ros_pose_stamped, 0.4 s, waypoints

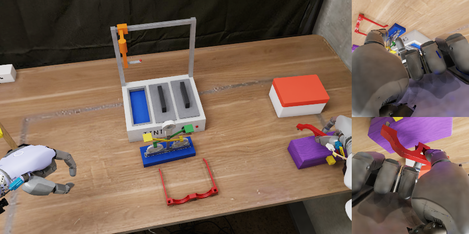R 455 -426 115, 34 10 -93, -45 89 -8, 9, tips -57 -151 226, -55 -168 227, -30 -142 132, -9 -145 128, 10 -152 121. L 429 261 191, -7 -41 -91, 98 -19 1, 18, tips -53 158 213, -52 184 215, -24 158 120, -4 160 116, 15 165 107. Camera 37 98 885, 59 -13 -79, -22 -98 0
right_pose: {position: {x: 0.4555, y: -0.4264, z: 0.1145}, orientation: {x: -0.237, y: 0.954, z: 0.005, w: 0.182}}
right_gripper: {position: 0.0094}
right_thumb: {thumb_x: -0.0574, thumb_y: -0.1513, thumb_z: 0.2263}
right_index: {index_x: -0.0552, index_y: -0.1682, index_z: 0.2273}
right_middle: {middle_x: -0.0301, middle_y: -0.1420, middle_z: 0.1320}
right_ring: {ring_x: -0.0094, ring_y: -0.1445, ring_z: 0.1283}
right_little: {little_x: 0.0098, little_y: -0.1516, little_z: 0.1206}
left_pose: {position: {x: 0.4285, y: 0.2605, z: 0.1908}, orientation: {x: 0.753, y: 0.622, z: -0.161, w: 0.140}}
left_gripper: {position: 0.0176}
left_thumb: {thumb_x: -0.0531, thumb_y: 0.1584, thumb_z: 0.2133}
left_index: {index_x: -0.0518, index_y: 0.1845, index_z: 0.2145}
left_middle: {middle_x: -0.0245, middle_y: 0.1576, middle_z: 0.1198}
left_ring: {ring_x: -0.0036, ring_y: 0.1596, ring_z: 0.1161}
left_little: {little_x: 0.0154, little_y: 0.1654, little_z: 0.1074}

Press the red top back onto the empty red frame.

right_pose: {position: {x: 0.4293, y: -0.2697, z: 0.1496}, orientation: {x: -0.429, y: 0.885, z: 0.041, w: 0.177}}
right_gripper: {position: 0.0000}
left_pose: {position: {x: 0.4285, y: 0.2606, z: 0.1907}, orientation: {x: 0.754, y: 0.622, z: -0.161, w: 0.139}}
left_gripper: {position: 0.0200}
left_thumb: {thumb_x: -0.0527, thumb_y: 0.1593, thumb_z: 0.2130}
left_middle: {middle_x: -0.0245, middle_y: 0.1577, middle_z: 0.1197}
left_ring: {ring_x: -0.0036, ring_y: 0.1597, ring_z: 0.1160}
